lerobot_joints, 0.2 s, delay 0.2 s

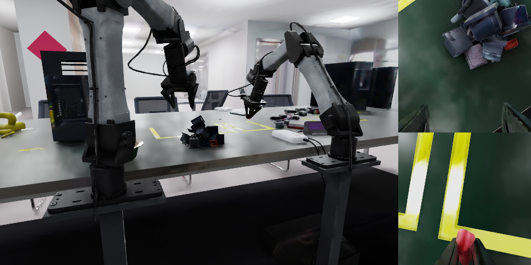R joints -4 130 109 -48 -8 -13, 527 -324 74, 36 11 -92, 18 -98 -5, 15. L joints -39 90 75 -51 -2 -6, 292 79 166, 34 -22 -91, -55 -84 0, 63. Camera -446 277 237, 92 -32 -22, -33 -94 0
{"right_j1.pos": -4.0, "right_j2.pos": 130.3, "right_j3.pos": 109.3, "right_j4.pos": -48.0, "right_j5.pos": -7.8, "right_j6.pos": -12.6, "right_grip.pos": 15, "left_j1.pos": -39.2, "left_j2.pos": 90.4, "left_j3.pos": 75.2, "left_j4.pos": -50.8, "left_j5.pos": -2.4, "left_j6.pos": -5.9, "left_grip.pos": 64}

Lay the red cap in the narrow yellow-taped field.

{"right_j1.pos": -12.1, "right_j2.pos": 143.9, "right_j3.pos": 125.6, "right_j4.pos": -46.5, "right_j5.pos": -11.8, "right_j6.pos": -20.2, "right_grip.pos": 0, "left_j1.pos": -45.9, "left_j2.pos": 101.0, "left_j3.pos": 76.7, "left_j4.pos": -43.4, "left_j5.pos": -3.3, "left_j6.pos": -7.3, "left_grip.pos": 63}
